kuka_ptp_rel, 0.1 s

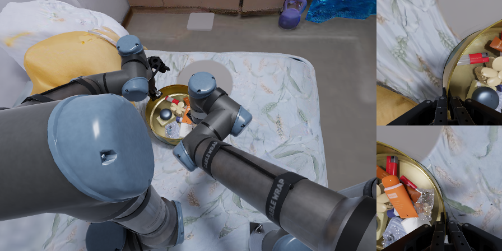R joints -39 -98 -122 -50 88 79, 403 25 97, 4 0 -100, -47 -88 -1, 4. L joints -74 -103 -117 -48 89 43, 528 256 103, 4 0 -100, -47 -88 -2, 4. Camera 86 5 809, 41 10 -91, 11 -99 -6

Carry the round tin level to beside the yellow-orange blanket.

R: PTP_REL {A1 0.00, A2 -0.07, A3 -0.06, A4 0.13, A5 0.01, A6 0.00}
R: GRIP(0.0)
L: PTP_REL {A1 -0.02, A2 -0.07, A3 -0.08, A4 0.13, A5 0.00, A6 -0.01}
L: GRIP(0.0)
